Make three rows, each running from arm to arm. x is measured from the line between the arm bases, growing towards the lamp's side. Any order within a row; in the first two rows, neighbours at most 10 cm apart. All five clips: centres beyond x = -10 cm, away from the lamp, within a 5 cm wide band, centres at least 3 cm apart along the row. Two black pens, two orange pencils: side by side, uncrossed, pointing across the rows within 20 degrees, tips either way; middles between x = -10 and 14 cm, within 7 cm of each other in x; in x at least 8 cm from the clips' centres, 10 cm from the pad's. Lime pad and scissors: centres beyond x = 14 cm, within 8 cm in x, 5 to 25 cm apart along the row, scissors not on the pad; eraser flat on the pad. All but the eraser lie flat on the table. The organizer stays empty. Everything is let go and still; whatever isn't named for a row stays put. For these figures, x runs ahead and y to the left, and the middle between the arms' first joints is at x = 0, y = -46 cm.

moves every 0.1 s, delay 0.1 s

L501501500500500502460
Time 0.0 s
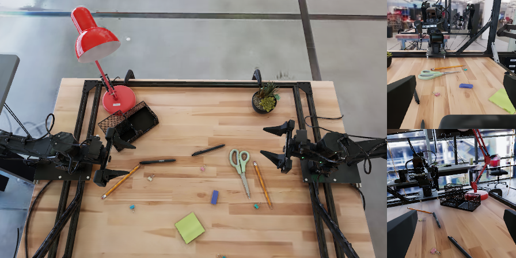C566 R555707333403497524524509597080 L450712318599502488488496401080

L501501501500500503460
L504507504502499511468
L507514505503498520487
L511522508504497529495
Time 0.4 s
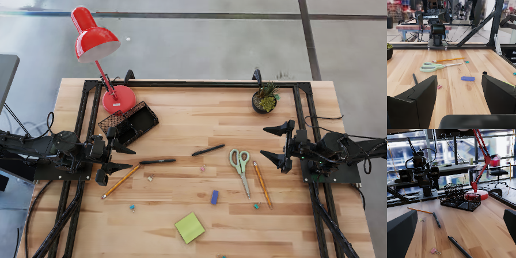C566 R555707333403497524524509597080 L452714319599513489490497401038

L513530510504496536500
L513539512503495540500
L513544511502495541500
L513546511501495541500
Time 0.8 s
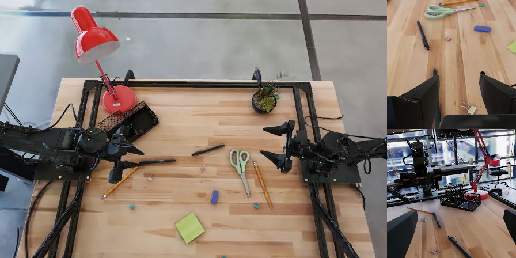C566 R555707333403497524524509597080 L457727323580560497497499400035

L513545511501495541500
L513539512499494541500
L512534511499494540500
L509525509499495533500
